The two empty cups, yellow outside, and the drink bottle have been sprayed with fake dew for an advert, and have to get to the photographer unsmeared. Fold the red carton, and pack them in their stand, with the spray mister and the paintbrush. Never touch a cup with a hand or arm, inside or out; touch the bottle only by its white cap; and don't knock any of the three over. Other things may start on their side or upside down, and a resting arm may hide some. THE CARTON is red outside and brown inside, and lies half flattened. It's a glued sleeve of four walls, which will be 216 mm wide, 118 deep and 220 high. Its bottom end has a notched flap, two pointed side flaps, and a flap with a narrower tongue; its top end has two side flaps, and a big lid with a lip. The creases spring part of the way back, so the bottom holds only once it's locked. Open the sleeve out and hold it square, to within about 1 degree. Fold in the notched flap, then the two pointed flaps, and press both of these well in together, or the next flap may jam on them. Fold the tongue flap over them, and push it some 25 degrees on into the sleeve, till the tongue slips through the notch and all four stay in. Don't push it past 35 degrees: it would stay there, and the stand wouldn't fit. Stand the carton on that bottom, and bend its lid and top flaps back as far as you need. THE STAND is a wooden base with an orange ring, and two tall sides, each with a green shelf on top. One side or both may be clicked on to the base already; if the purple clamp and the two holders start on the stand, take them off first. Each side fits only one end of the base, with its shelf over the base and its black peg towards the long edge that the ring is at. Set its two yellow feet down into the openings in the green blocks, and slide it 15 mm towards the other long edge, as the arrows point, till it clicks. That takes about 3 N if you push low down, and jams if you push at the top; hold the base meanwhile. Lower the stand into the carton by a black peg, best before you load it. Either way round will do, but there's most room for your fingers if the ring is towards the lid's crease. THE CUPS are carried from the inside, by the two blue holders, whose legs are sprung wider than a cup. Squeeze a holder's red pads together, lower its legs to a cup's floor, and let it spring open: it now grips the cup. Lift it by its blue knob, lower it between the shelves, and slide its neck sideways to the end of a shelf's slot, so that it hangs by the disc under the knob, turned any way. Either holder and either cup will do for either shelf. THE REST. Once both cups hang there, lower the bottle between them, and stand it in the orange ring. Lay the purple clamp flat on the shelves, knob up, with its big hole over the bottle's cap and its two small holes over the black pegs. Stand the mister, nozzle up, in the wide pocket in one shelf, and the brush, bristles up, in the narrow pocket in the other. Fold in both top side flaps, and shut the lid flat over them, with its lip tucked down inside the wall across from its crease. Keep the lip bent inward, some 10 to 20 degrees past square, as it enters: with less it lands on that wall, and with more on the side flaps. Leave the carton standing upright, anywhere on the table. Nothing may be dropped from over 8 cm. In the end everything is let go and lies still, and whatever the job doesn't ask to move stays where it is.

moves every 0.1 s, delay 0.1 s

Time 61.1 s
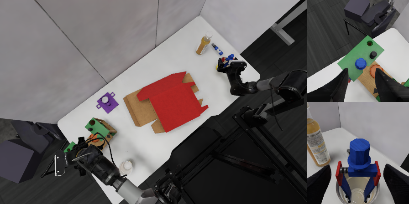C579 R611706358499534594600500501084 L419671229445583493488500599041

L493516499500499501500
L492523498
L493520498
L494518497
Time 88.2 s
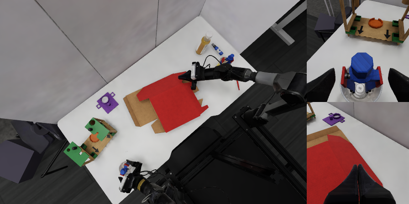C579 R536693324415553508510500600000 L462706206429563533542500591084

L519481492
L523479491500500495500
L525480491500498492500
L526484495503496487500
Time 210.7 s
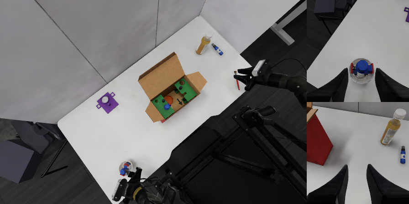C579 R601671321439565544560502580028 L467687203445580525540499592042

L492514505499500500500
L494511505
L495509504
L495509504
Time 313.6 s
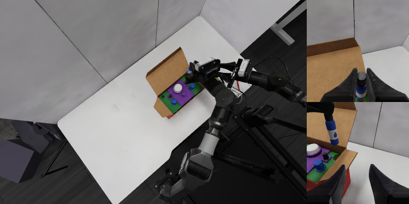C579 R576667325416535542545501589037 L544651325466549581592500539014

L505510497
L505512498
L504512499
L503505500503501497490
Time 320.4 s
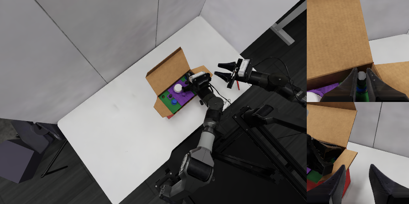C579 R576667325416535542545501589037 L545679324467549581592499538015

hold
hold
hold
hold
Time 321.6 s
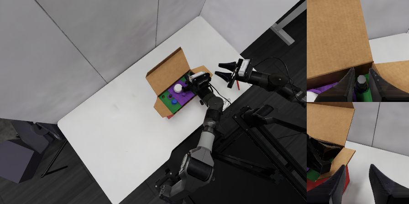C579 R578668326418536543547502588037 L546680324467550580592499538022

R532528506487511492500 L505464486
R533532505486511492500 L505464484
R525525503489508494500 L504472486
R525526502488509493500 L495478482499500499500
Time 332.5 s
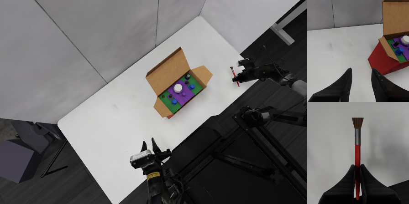C579 R623712329487597519595507531007 L497654245486564575592480534030

R455445489505479510494 L528463529505498489500
R456445489506479511494 L530462529506497488500
R457446486506479511494 L533460527507497487500
R458447484506479512494 L535459526508497486500
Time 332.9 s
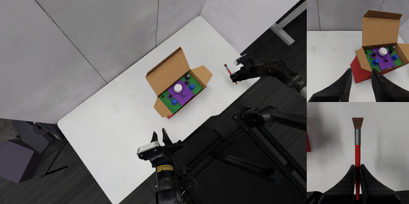C579 R610698327474595520585513550007 L506644253493561579589467533030

R459449482507479512494 L538457524509497485500
R460450480507479512494 L541457522510498484500
R461451478507479512494 L540459519509498484500
R462451477507478512494 L539459515509498483500
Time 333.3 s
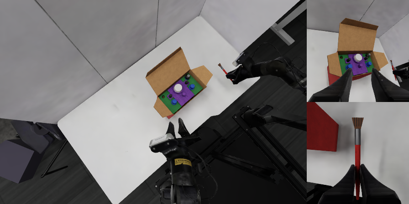C579 R595682322458589518568518571007 L522629262504553584579447530030

R465455476507480512494 L529469511507498487500
R467459476506481512494 L519479508505498491500
R474466480505485510494 L511487506503499495500
R475467479505485509494 L506492505
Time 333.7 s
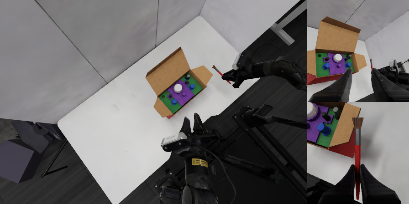C579 R584670316445583513549520585007 L532620264510546588570434527030

R474466477505484510494 L502496504
R477470479504485509494 L501497504
R476470478504485509494 L500498504
R473470475504484509494 L500498504
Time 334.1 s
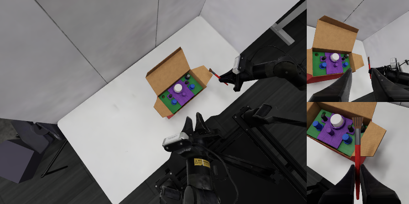C579 R576662310436577508534519592007 L533619264511546588568432527030

R476474478503485508494 L500498504
R475474476503485509494 L500498503
R474473474504484509494 L500498502
R477474476504485509494 L500498501
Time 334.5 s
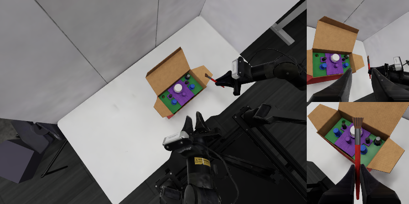C579 R568655303431572499517517597007 L533619265510546588569433527030

R476473475504486510494 L501498501
R473472473504485511494
R475473476504486510494
R475472475504486510494
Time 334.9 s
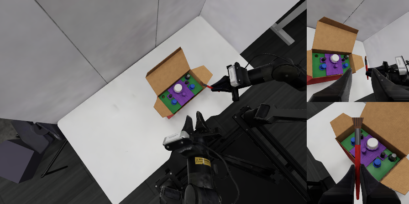C579 R562650296427568491502515599007 L533618265510546588569433527030

R475471473504486511494
R476473474504487511494
R479474477503488510494
R482476480503490509494
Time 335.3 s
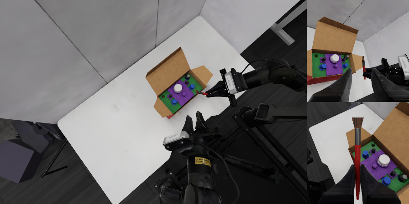C579 R553644288423562481484510598007 L533618265510546588569433527030

R485478482502491508494
R487481484502493507494
R489482487502494507494
R492484490501496506494
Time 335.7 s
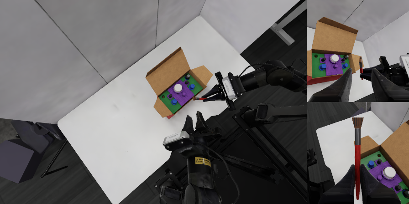C579 R549641283423559476476507597007 L533618265510545589569433527030

R493485492501496506494
R494485491501496506494
R494484491501496506494
R494484491501496506494
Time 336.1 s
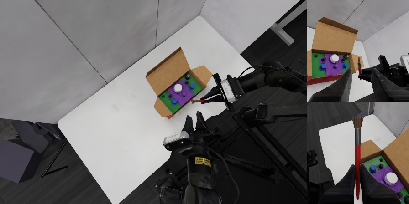C579 R546639280422557474471505596007 L533618265510545589569433527030

R494485492501497505494
R496487494501498505494
R497488496500499504494
R498489498500499504494
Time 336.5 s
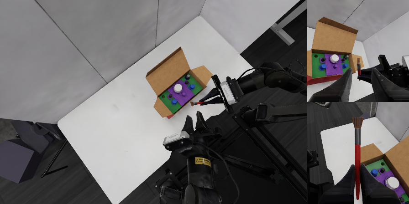C579 R545638279422555472469504595007 L533618265510545589569433527030

R499489498500499504494
R499489498500499504494
R499489498500499503494
R499491499
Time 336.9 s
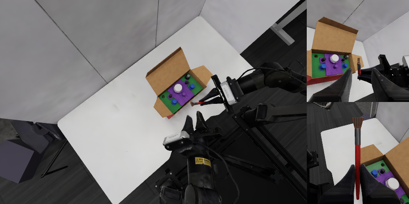C579 R545638279421555472468503595007 L533618265510545589569433527030

R500494499
R500498499
hold
hold
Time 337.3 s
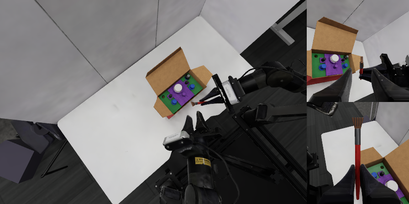C579 R544635278420553471468503595007 L533618265510545589569433527030

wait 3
L501502503
L501503506
L503507512
L505511517
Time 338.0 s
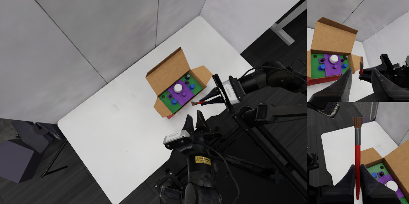C579 R544635278420553472468502595007 L533618267510545589569432526030

L503510514
L502511513
L502511512
L502510512
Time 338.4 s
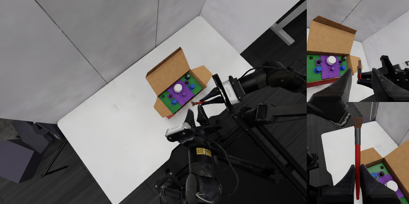C579 R544635278420553471468503595007 L535620271511544589569432526030

L501509509
L499508508
L499508507
L499508508
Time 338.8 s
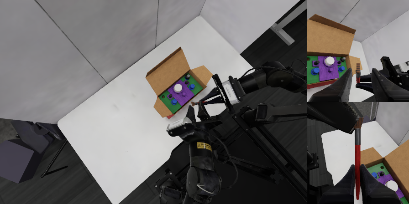C579 R544635278420553471468503595007 L536622274511544589569432525030

L499508506
L498508506
L498507505
L498506503
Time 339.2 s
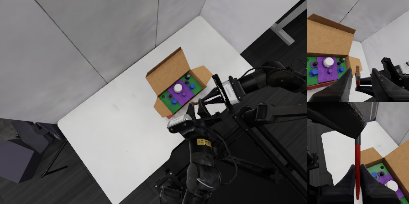C579 R544635278420553471468503595007 L537623277511544589569432525030

L498506502
L498505501
L498505500
L499505500
L499505500
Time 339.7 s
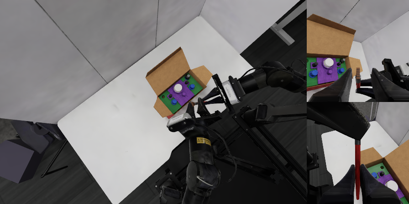C579 R544635278420553471468503595007 L536624277511544589569432526030

L499504500499500501470
L499502500500500501470
L499501499500500501485
L500500500500500500493
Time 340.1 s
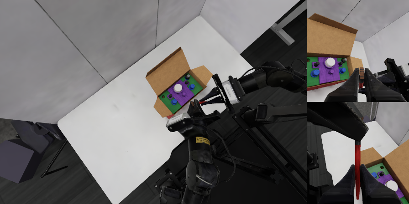C579 R544635278420553471468503595007 L536625277510545589569433527008

L501500499500500500493
L501500499500500500493
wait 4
R501500500500500500516
R501500500500500500516
R501500500500500500511
hold
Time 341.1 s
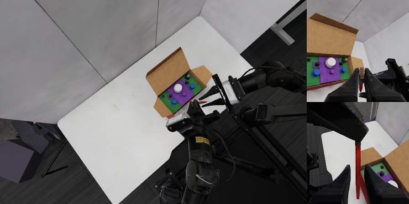C579 R544635278420553471468503595021 L536625277509546588569433527008

L500498500
hold
R504498501
R507496502
R515490505
R521485508
R525480510
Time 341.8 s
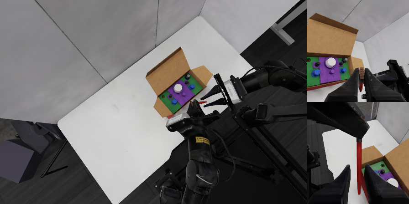C579 R547635279421554471468504595022 L536625277509546588569433527008

R527479510
R522482507
R517487505
R509491502
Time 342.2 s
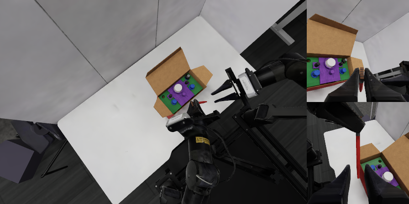C579 R555629282421554471468504595022 L536625277510545589569433527008

R505494502
R502495501
R501496501
R501496501
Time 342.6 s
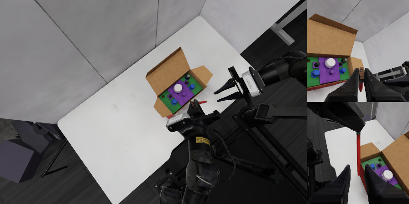C579 R556628282421554471467504594022 L536625277510545589569433527008

R501496501
R501496501
R501497501
hold
hold
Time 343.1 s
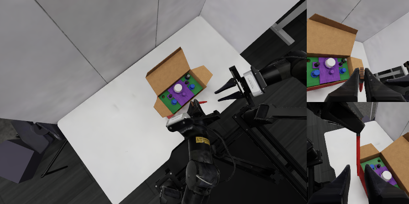C579 R556627282420553471468503595022 L536625277510545589569433527008

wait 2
R495504504500502500500 L498503502499499502493
R491507509500503499500 L495505504498499504493
R482514518501505499500 L490510508496497508493
R475522527501506497500 L486515512494495511493
R474525529501507497500 L485516512494495511493
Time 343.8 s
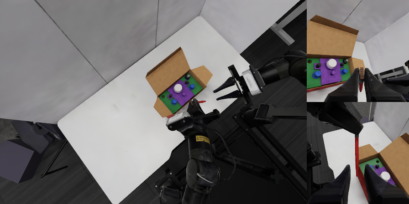C579 R554628284420553473469503595022 L535626279507547588571436528007

R474528530501507496500 L484517512494494512493
R474529531502507496500 L483516512494494512493
R474532533502508496500 L482516512493493512494
R475534534502508496500 L482517513493493512493
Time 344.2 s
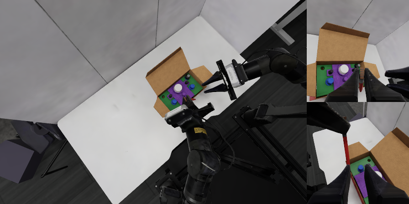C579 R548634292420555477475503597022 L530630282497552585577447535007

R476535534502508495500 L481517513493493513494
R477536533503507495500 L482517513493493513493
R479537533503507495500 L481517513493493513493
R480537533503507495500 L480518512493493514494
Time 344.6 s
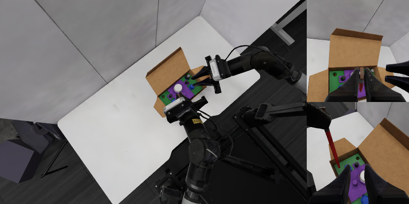C579 R539645303421559485483502599022 L524635287483557580582462544007

R483533529503506496500 L482516511494493512494
R487529523502505496500 L481517511493492513493
R491523518502504497500 L481516511493492513494
R494519514502503497500 L483514510494493512494
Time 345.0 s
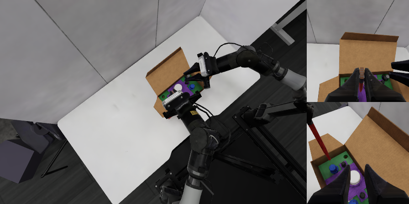C579 R535652310422562490488501599022 L520640290472559576583476550007

R496515510502502498500 L486511509495494511493
R497512507 L488509508496495509493
R498510505 L490507507497495508493
R499510504 L492506506497495507494
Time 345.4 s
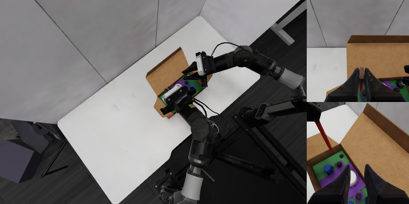C579 R534655312422562492490500599022 L515644294459559570582490556007

R499510504 L492506506497496506494
R499510504 L495504503498497504494
R499508503 L495503503499497504494
R499505502 L494503504499497505494
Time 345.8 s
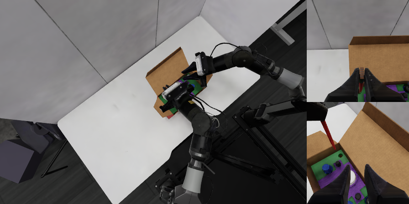C579 R534656313422563493490500600022 L513646296455559567581495558007

R500502501 L494504505498496505494
L496503503499497504494
L497502501499498502494
hold
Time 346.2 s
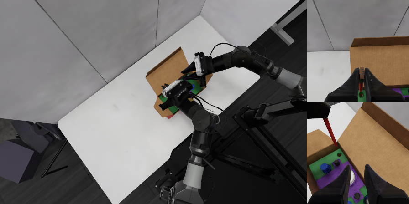C579 R533657313423563493491499600022 L512647298451558565580499560007

hold
L499501499
L499502499
hold
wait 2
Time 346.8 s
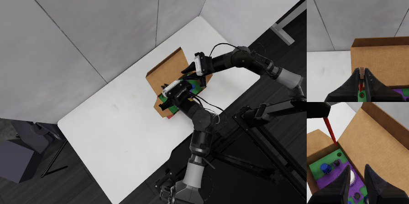C579 R533657313423563493491499600022 L512647298450558565580500561007

hold
hold
L501502500
L503504499
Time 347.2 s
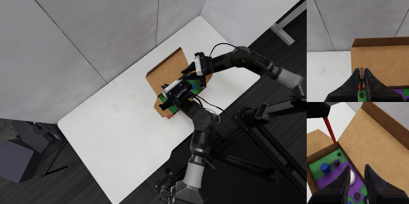C579 R533657313423563493491499600022 L512647298450558565579500561007

L504511499
L505516500501500500494
L504512500
L503509502
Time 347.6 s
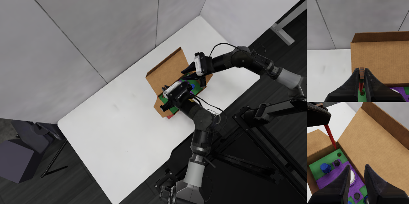C579 R533657313423563493491499600022 L513651297449558563578501562007

L502506502
L502506501
L502505501
L502503501
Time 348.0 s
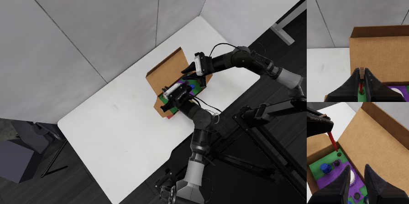C579 R533657313423563493491499600022 L513655297449558563578501562007

L502503501
L501503501
L501501501
L501498501
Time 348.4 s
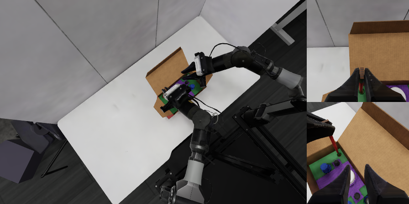C579 R533657313423563493491499600022 L513657297449558563578501562007

L501496500
L501496500
L501497500
L500498500
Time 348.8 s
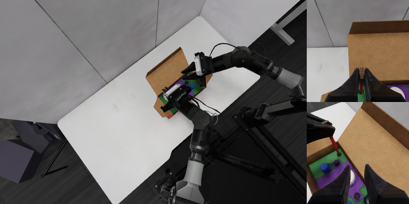C579 R533657313423563493491499600022 L513657297450557565579500561007

hold
hold
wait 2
L499503500
L498505501
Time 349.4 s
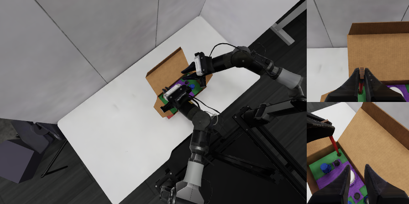C579 R533657313423563493491499600022 L513657297450557565579500561007

L498508501
L499510501
L499508501
L499507501
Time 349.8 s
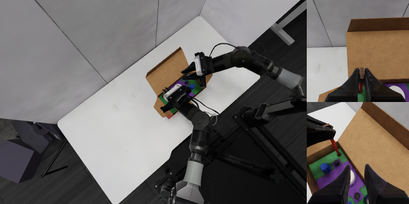C579 R533657313423563493491499600022 L514659297450557566580500560007

L499507501
L499508500
L499509500
L499509501
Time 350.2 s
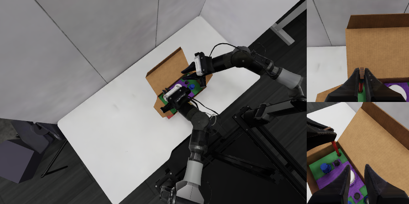C579 R533657313423563493491499600022 L514661297451557566580499560007

L499506501
L499504501
L499503501
L499503501
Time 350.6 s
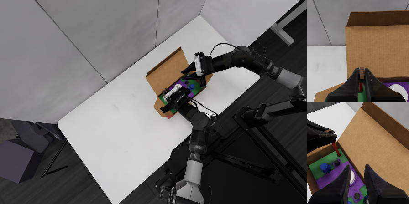C579 R533657313423563493491499600022 L514663297450557566580499561007

L499503501
L499503501
L499503500
L499503500
L500502501
L500502501
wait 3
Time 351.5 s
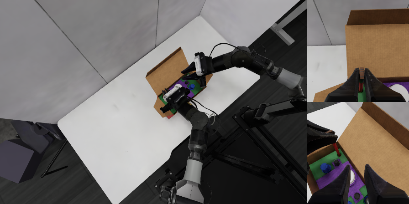C579 R533657313423563493491499600022 L514663298450557565579500561007

hold
L500501500
L500504500
L500510500499500499493
L499516500
L499520500
L499522500
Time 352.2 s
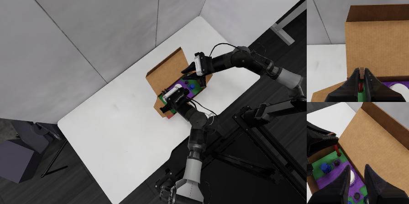C579 R533657313423563493491499600022 L513666298451558565579499561007

L499521500
L500519500
L500515500
L500512500
